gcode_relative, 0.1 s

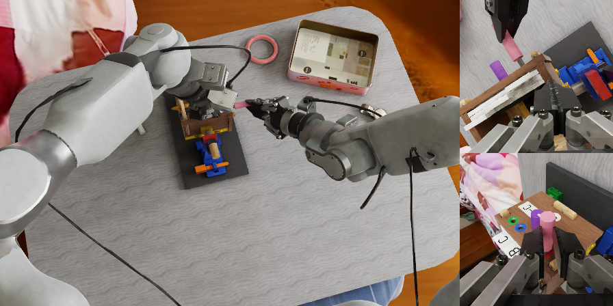R 566 -105 167, 69 48 -54, -63 3 -78, 13. L 553 -28 191, 1 -27 -96, -86 48 -14, 0. Camera 106 63 1254, 31 -9 -95, -26 -97 0

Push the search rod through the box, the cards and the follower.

T1 G91 G1 X-0.4 Y2.5 Z0.6 A0.0 B0.0 C0.0 S0.0
